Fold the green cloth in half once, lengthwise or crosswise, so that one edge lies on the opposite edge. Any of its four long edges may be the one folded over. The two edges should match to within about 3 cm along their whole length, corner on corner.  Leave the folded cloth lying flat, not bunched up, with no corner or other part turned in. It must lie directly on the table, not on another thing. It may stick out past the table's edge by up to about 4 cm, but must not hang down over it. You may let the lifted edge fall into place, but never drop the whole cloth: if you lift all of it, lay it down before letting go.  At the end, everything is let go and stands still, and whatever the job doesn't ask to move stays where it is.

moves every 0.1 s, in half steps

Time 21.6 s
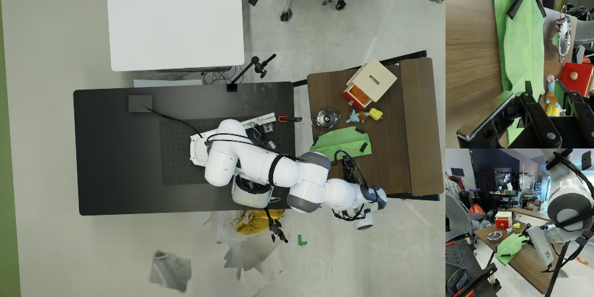C592 R644985227491559580492419559036e576859211

R525558503506498497500
R523548500506498497500
R520536497506498497500
R517530494506500497500
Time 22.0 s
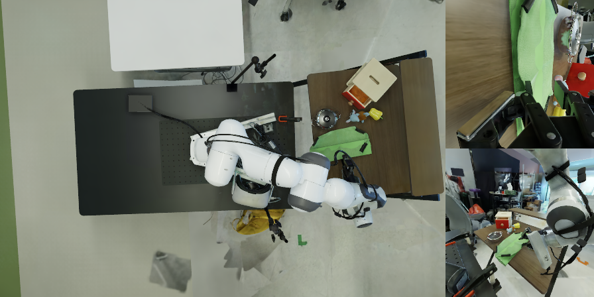C592 R646991227491559580492419558036e578865211

R514522494506500497500
R513518496
R511514497
R511512497
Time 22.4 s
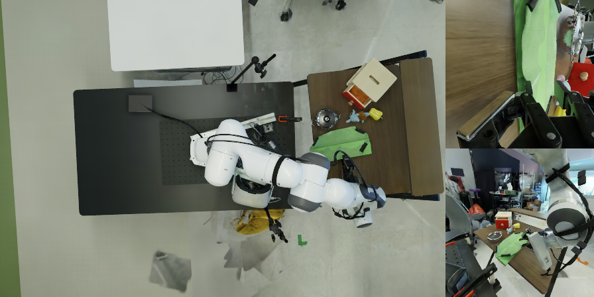C592 R646992227491559580492419558036e578866210

R510512499
R510512499
R508512497
R507510499
